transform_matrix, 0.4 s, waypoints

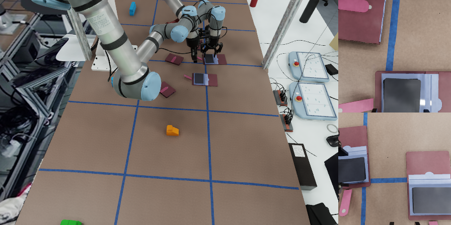R 520 -94 103, 21 -1 -98, -5 -100 0, 31. L 622 25 35, 0 0 -100, 100 6 0, 65. Camera 407 -1153 1001, -2 59 -81, 100 6 1
right matrix: 0.976 -0.051 0.210 0.520 -0.050 -0.999 -0.010 -0.094 0.210 -0.001 -0.978 0.103; gripper: 0.031
left matrix: -0.060 0.998 -0.003 0.622 0.998 0.060 0.000 0.025 0.000 -0.003 -1.000 0.035; gripper: 0.065

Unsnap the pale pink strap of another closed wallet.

right matrix: 0.976 -0.050 0.211 0.520 -0.049 -0.999 -0.009 -0.094 0.211 -0.001 -0.978 0.103
left matrix: -0.060 0.998 -0.003 0.624 0.998 0.060 0.000 0.029 0.000 -0.003 -1.000 0.099; gripper: 0.001
